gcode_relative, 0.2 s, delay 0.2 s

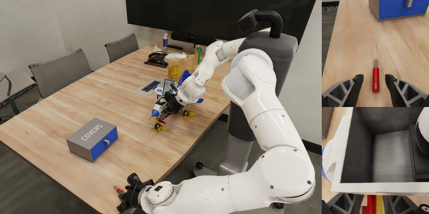R 375 62 69, 56 27 -79, 2 -95 -31, 23. L 287 488 48, 80 -19 -58, -23 -97 0, 31. Camera -65 823 744, 42 -71 -56, -86 -51 0

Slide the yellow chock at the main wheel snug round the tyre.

T1 G91 G1 X-13.7 Y-6.8 Z14.3 A0.8 B-0.3 C-0.1 S24.6
T2 G91 G1 X0.0 Y0.0 Z0.0 A0.0 B0.0 C0.0 S31.0
